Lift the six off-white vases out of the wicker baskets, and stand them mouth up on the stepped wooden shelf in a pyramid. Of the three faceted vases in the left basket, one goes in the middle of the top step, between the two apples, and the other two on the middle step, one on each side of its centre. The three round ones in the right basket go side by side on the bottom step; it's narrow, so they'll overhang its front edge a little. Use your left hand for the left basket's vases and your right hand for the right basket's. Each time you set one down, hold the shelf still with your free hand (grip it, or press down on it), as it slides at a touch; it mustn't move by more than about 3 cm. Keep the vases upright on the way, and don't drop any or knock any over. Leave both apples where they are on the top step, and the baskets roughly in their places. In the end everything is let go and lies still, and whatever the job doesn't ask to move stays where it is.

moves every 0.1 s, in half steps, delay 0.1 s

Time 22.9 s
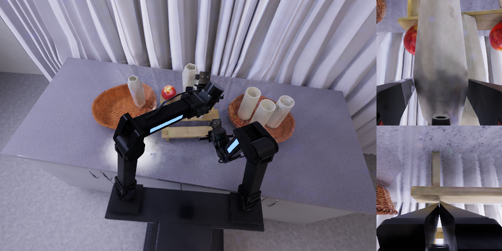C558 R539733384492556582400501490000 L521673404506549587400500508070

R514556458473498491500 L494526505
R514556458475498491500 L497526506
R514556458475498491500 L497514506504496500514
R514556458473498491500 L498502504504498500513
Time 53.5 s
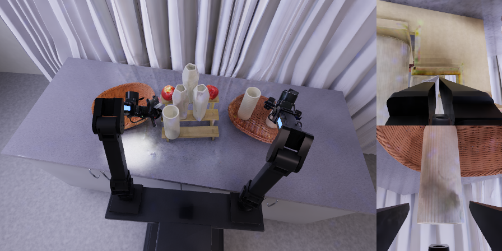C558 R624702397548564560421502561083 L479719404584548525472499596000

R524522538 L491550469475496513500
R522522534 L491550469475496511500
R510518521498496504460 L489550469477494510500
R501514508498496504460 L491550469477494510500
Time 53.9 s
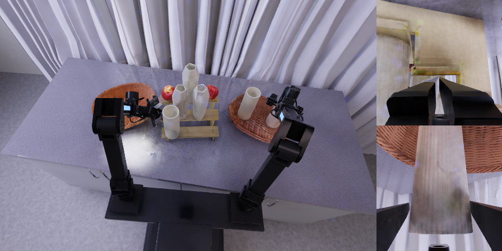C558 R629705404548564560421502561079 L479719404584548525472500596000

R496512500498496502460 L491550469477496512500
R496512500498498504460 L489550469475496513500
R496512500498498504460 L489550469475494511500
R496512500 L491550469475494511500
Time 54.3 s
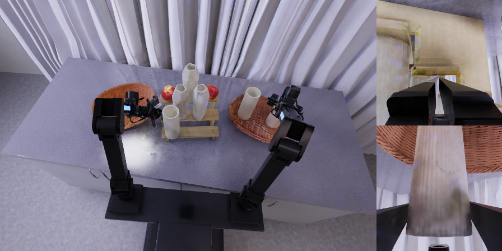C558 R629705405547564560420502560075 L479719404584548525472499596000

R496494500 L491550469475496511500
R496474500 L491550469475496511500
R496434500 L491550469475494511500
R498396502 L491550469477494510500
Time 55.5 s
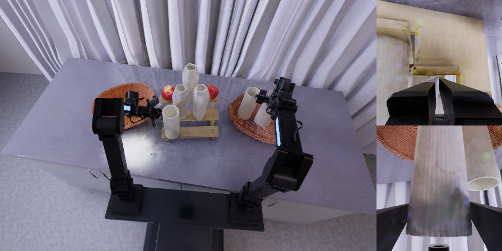C558 R600680392531566569408502539075 L479719404584548525472499596000

R367498460502466502490 L489550469475496511500
R367500462500466502490 L489550469475496511500
R368502466500468502490 L491550469475496511500
R366504468502468502490 L491550469477496510500
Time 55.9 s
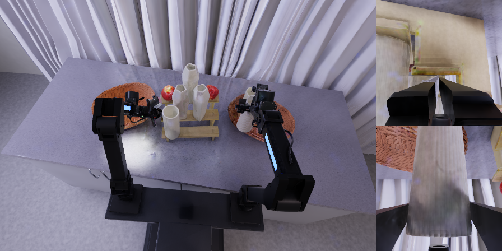C558 R574680384515566574402502518075 L479719404584548525472500596000

R366504474502470502490 L491550469477496510500
R365504478502470504490 L491550469477496512500
R366504484500470504490 L491550469477496510500
R364506486500468504490 L491550469477494510500
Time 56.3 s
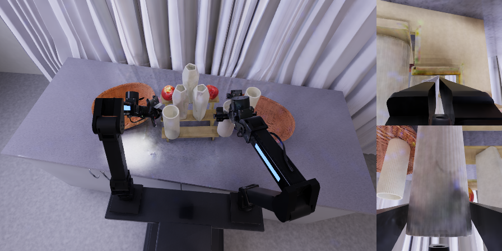C558 R548682378498566575400503495075 L479719404584548525472500596000

R367506494502470504490 L491550469477494510500
R367500498504470504490 L491550469475494511500
R379502517504478504490 L489550469475494511500
R393508532505484506490 L489550469475496513500
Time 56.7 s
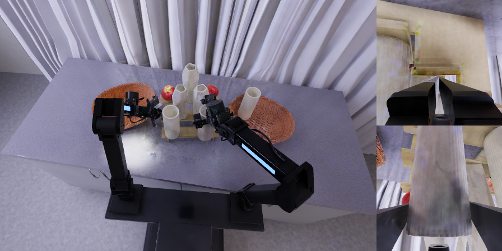C558 R523685376483567572403503474075 L479719404584548525472499596000

R424510538505494506490 L491550469475496513500
R444506538504498504490 L491550469475494511500
R471496525 L489550471477494510500
R487492511 L489550471477494510500
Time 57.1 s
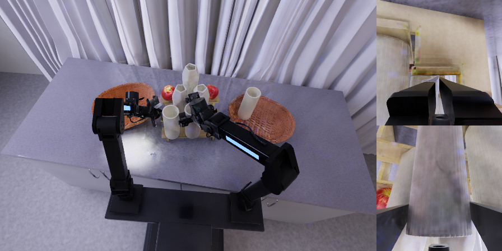C558 R510689381478567571405503468075 L479719404584548525472499596000

R496490504 L491550469477496510500
R496490504 L491550469477496510500
R496490504 L491550469477496510500
R498492504 L491550469475496511500
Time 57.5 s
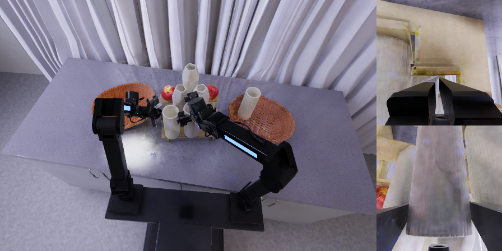C558 R509688382478566572405503469075 L479719404584548525472499596000

R498496502 L491550469475496511500
L491550469477494510500
L491550469477494510500
L489550471477494512500
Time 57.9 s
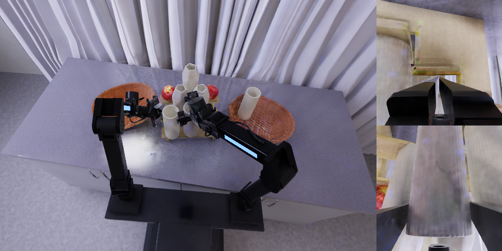C558 R509688382478565572405502469075 L479719404584548525472499596000

L489550471475496513500
L489550469475496513500
L489550469477496510500
L489550469477494510500
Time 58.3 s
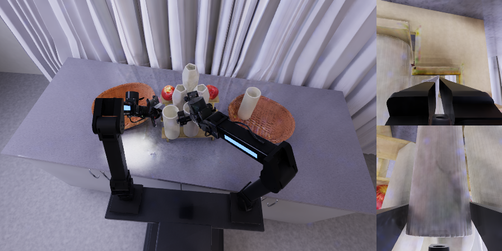C558 R509688382478565572405502469075 L479719404584548525472500596000

L491550469477494510500
L491550469477496510500
L491550469475496511500
L491550469475496511500
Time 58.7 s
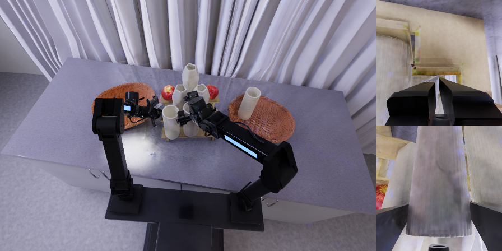C558 R509688382478565572405502469075 L479719404584548525472499596000

L491550469475494511500
L491550469477494510500
L491550471477494512500
L489550471475496513500
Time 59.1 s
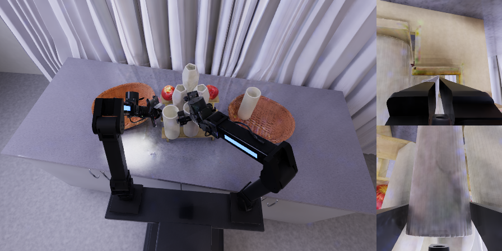C558 R509688382478565572405502469075 L479719404584548525472499596000

L489550471475496513500
L489550469477494510500
L489550471477494510500
L491550471477494510500
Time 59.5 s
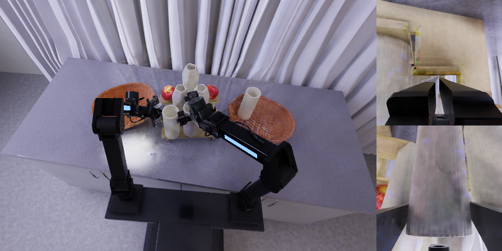C558 R509688382478565572405502469075 L479719404584548525472499596000

L491550469475496511500
L491550471477496510500
R500510500 L491550469477496510500
R498520500 L489550471477494512500
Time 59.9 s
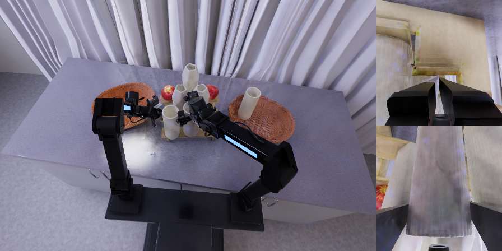C558 R509688382478565573405502469075 L479719404584548525472500596000

R498528498 L489550471477494512500
R500534498 L489550471477494512500
R500532498 L489550471477496512500
R498530498 L489550471477494512500
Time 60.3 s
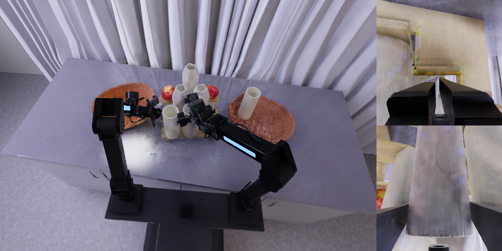C558 R509691383477565573405502469075 L479719404584548525472500596000

R498520498498500500514 L489550469477494512500
R500510498498500500509 L489550471477494512500
R502510496498500498508 L489550471475494511500
R503514492 L489550471475494511500
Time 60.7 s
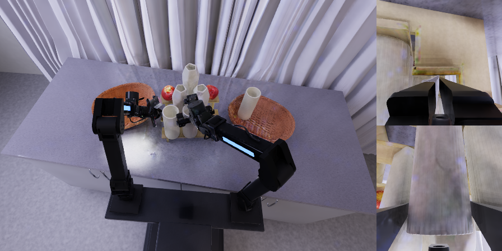C558 R508692383477563574405501469082 L479719404584548525472499596000

R503514492496498496500 L491550469475496511500
R503514492496498496500 L491550471477496510500
R508494481494500497500 L491550471477494510500
R511474471493500495500 L489550471477494510500
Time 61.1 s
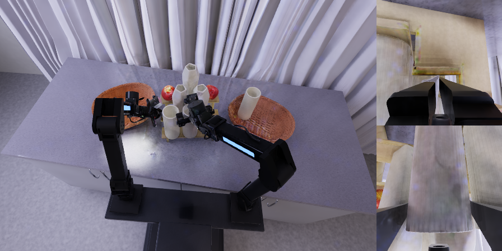C558 R508691383476563574405500469083 L479719404584548525472500596000

R516446458493500495500 L489550471477494512500
R523436451493500495500 L489550471477496512500
R566454463493514493500 L489550471477496512500
R604476479493526493500 L489550471477494512500
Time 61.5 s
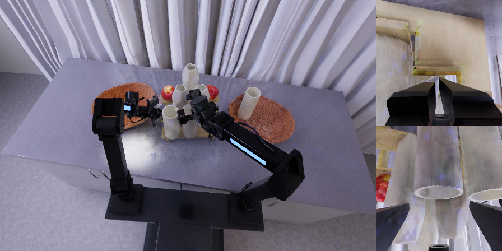C558 R511677378476561575405499470083 L479719404584548525472500596000

R637510500493536493500 L489550471477494510500
R644528511493538495500 L489550471477494510500
R643546519493538495500 L491550471475494511500
R635548524495536494500 L491550471477496510500
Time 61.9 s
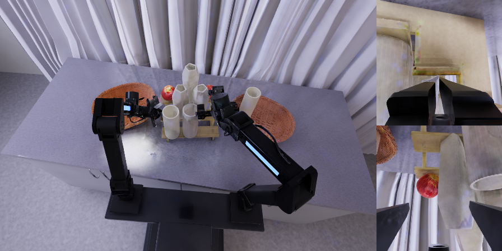C558 R535675380494562579400499493083 L479719404584548525472499596000

R628554529496534496500 L489550471477496512500
R624560533496532496500 L489550471477494512500
R621568537496530498500 L489550471477494512500
R617574538496530498500 L489550471477494512500
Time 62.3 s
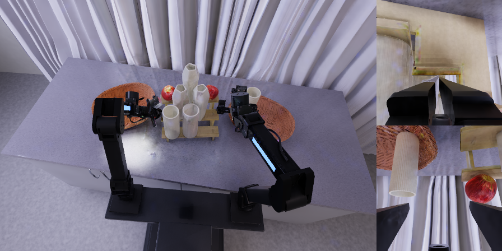C558 R560683387514561578402500518083 L479719404584548525472500596000

R603574543496524498500 L489550471475494513500
R591572547496520498500 L489550471477494512500
R559558544494512499500 L489550471477494512500
R534542539494504499500 L489550471477494512500
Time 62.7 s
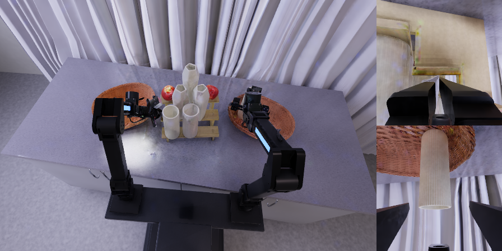C558 R580695397528561574406500535083 L479719404584548525472499596000

R510524521 L489550471475494513500
R502520502 L489550471475494511500
R497518494494498501500 L489550471475494511500
R497518492494498501500 L489550471477494510500
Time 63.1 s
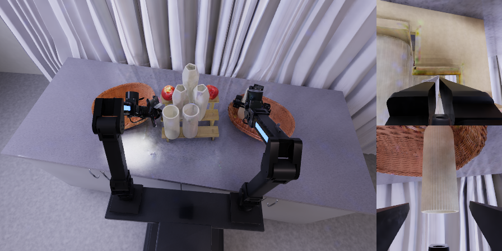C558 R583697402529560574407500537083 L479719404584548525472499596000

R497518492494498501500 L491550469477496512500
R497520492492498499500 L491550471477496512500
R497520490492498499500 L489550471475494513500
R497520490492498499500 L489550471475494511500
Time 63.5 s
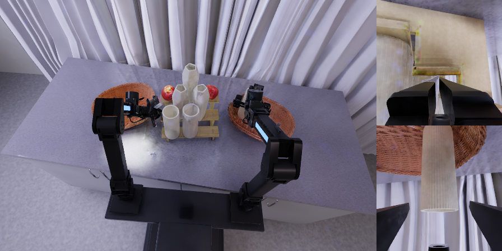C558 R583696402529560575407500537083 L479719404584548525472500596000

R497520490492498499500 L489550471477494510500
R497520490492498499500 L489550471477494512500
R497520490492498499500 L491550471477496512500
R497520490492498501500 L489550471477494512500
R497514494 L489550471475494511500
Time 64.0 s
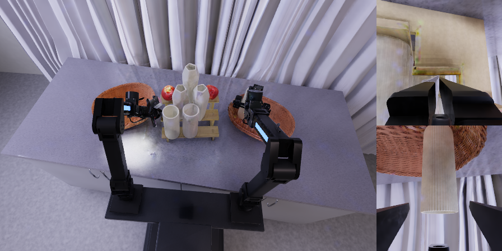C558 R583697401529561574407501536083 L479719404584548525472500596000

R500508496 L489550471477494512500
R500504498 L489550471477494512500
R500504498 L489550471477494512500
R500504498 L489550471477494510500
R500504498 L489550471475494511500
R500504498 L491550471475496511500
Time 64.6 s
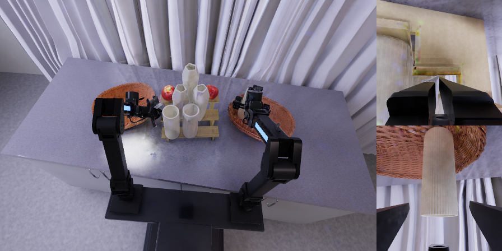C558 R582698401529562573407501536083 L479719404584548525472499596000

L491550471475496513500
L489550471477494512500
L489550471477494512500
L489550471477494512500
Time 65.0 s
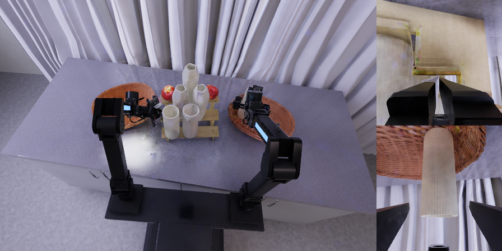C558 R582698401528562573407501536083 L479719404584548525472500596000

L489550471477494512500
L489550471477494512500
R508510519 L489550471477494512500
R516518539 L489550471477494512500
R522518554 L489550471477494512500
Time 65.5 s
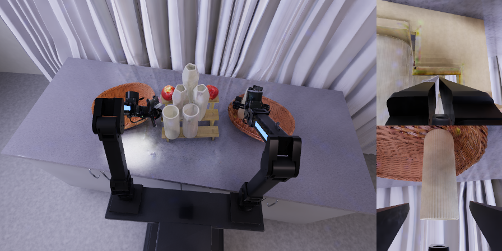C558 R583701402528563572407501536083 L479719404584548525472500596000

R523512562 L489550471477494510500
R522508560 L489550471477494510500
R520508554 L489550471477496512500
R517508548 L491550471477496512500
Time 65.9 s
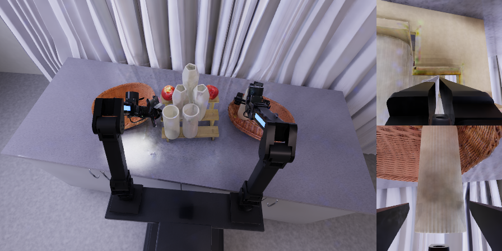C558 R588705413528564572407501536083 L479719404584548525472500596000

R515508545 L491550471477494510500
R509502527502500500460 L489550471477494510500
R503498514502500500460 L489550471477494512500
R501496506502500500460 L489550471477496512500
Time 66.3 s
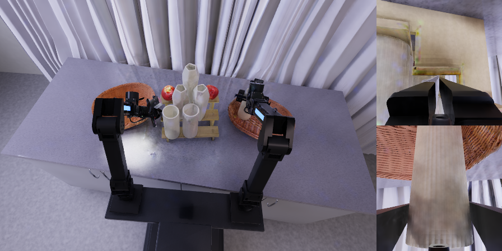C558 R590707419528564572407501536074 L479719404584548525472499596000

R501496506504500500460 L489550471475496513500
R501496506504500500460 L489550471475494511500
R501496506 L489550471477494510500
R508480501 L491550471477494512500
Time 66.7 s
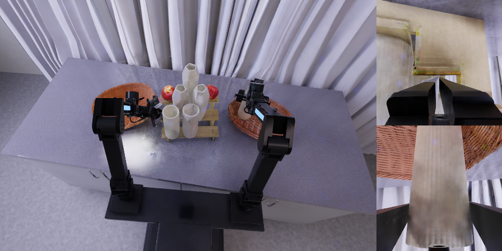C558 R590707419528563572407501535074 L479719404584548525472500596000

R514464497 L491550471477494512500
R525430485 L489550471477494512500
R532396482 L489550471477494512500
R528372475508498497490 L489550471477496512500
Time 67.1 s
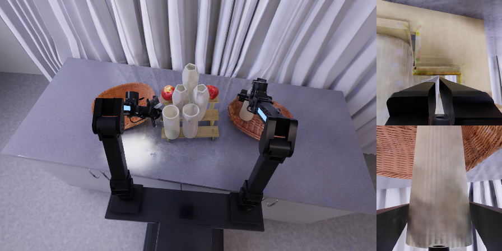C558 R593702416528565571407501536074 L479719404584548525472500596000

R520374466506494497490 L489550471477494512500
R474410442502480498490 L489550471477494510500
R436438426502468500490 L489550471477494510500
R403468420502458500490 L489550471477494510500
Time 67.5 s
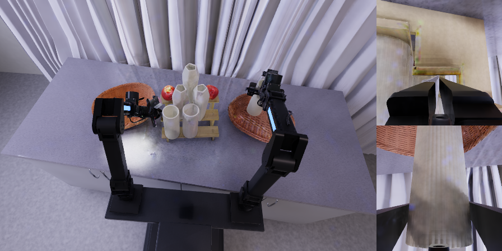C558 R594683407524563574405502530074 L479719404584548525472499596000

R391482423502456500490 L491550471477496510500
R388486427504456500490 L491550471477496512500
R388486429506456499490 L491550471475496513500
R387488436506456499490 L489550471477494512500
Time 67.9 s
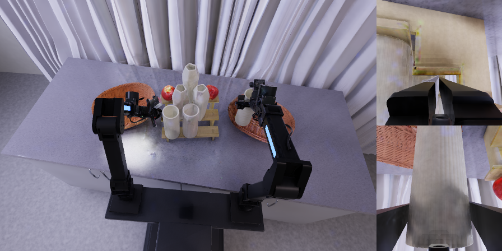C558 R574682391503565576400501503074 L479719404584548525472500596000

R383492440506454501490 L489550471477494512500
R383498458506452501490 L489550471477494512500
R382504472506452501490 L489550471477494512500
R389508498506464501490 L489550471477494512500
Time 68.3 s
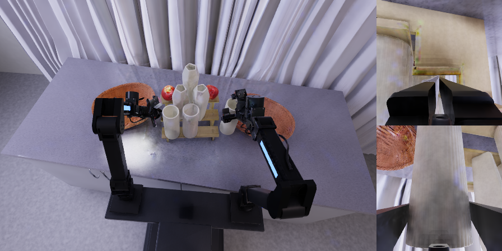C558 R553684380480565574404500474074 L479719404584548525472500596000

R395510515508476501490 L489550471477494512500
R420506527508490501490 L489550471477494512500
R444500526508498503490 L489550471477494512500
R474490521508504503490 L489550471475494511500
